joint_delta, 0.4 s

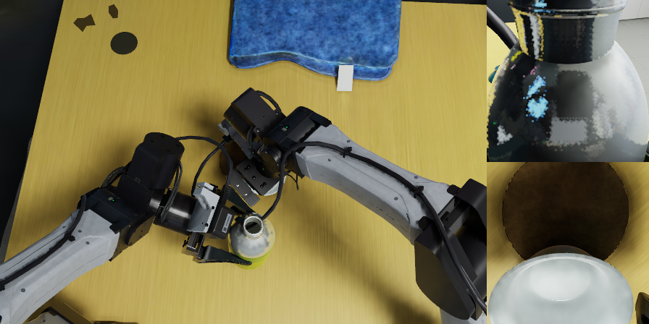R joints 47 121 95 -52 2 0, 311 16 57, 16 13 -98, 72 -69 3, 98. L joints -29 78 35 -4 70 44, 164 37 163, -26 -93 -25, -97 26 1, 66. Camera 30 49 845, 35 0 -94, 4 -100 1

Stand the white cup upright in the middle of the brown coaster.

R498514499499493504480 L500500500500500500494
